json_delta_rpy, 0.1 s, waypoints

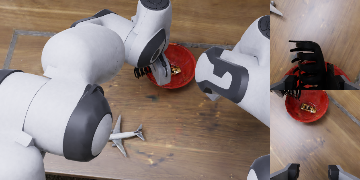R 544 -183 181, 10 10 -99, 70 -71 0, 40. L 626 34 107, 0 0 -100, 90 43 0, 49. Camera 3 25 1135, 46 4 -89, 9 -100 0

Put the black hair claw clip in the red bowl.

{"right": {"position": {"x": 0.1, "y": 0.0, "z": -0.1}, "rotation": {"roll": 0.0, "pitch": 0.1, "yaw": 0.0}, "grip": 0.54}, "left": {"position": {"x": 28.2, "y": -54.6, "z": -0.4}, "rotation": {"roll": 0.2, "pitch": 0.1, "yaw": 0.9}, "grip": 0.54}}
